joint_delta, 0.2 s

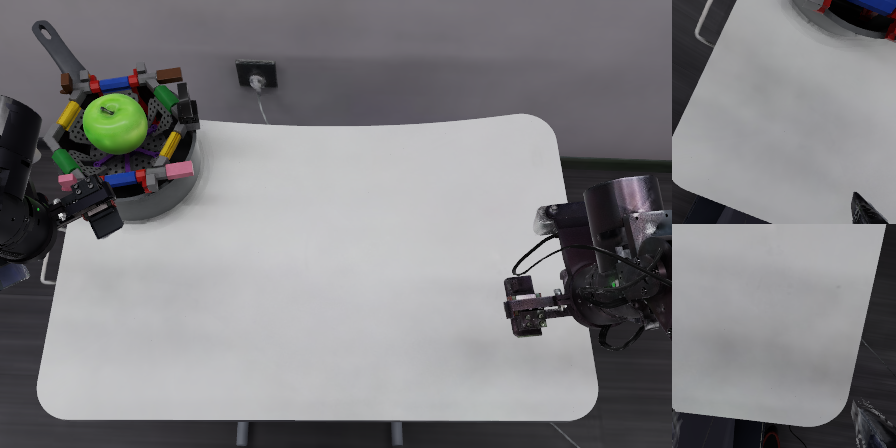R joints 7 71 49 -54 -1 -1, 239 -275 152, 20 4 -98, 12 -99 -2, 87. L joints -8 80 65 -61 -2 -37, 289 272 187, 20 -1 -98, 48 -87 10, 86. Camera 19 -13 841, 42 -2 -91, 0 -100 2

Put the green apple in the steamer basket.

R500500500500500500501 L500459438523513502501
